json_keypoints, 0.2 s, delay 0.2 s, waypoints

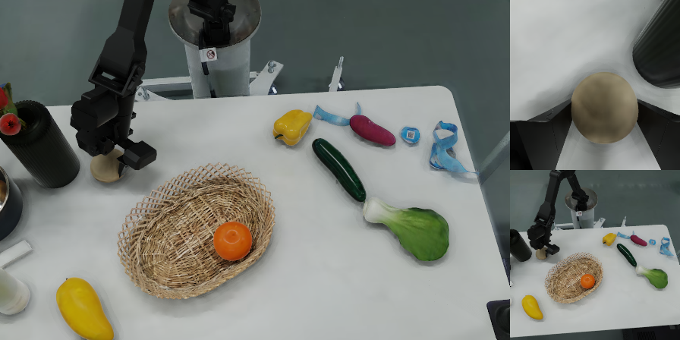R 354 -252 20, 36 -32 -88, -67 -75 0, 63. Camera 892 -9 968, -46 6 -89, 11 99 1
{"arm": {"points": [311.7, -213.4, 125.2, 381.8, -220.8, 19.7, 326.7, -282.7, 19.9]}}

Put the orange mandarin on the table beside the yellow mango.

{"arm": {"points": [312.5, -214.0, 125.2, 389.3, -213.0, 19.0, 318.9, -291.8, 19.9]}}
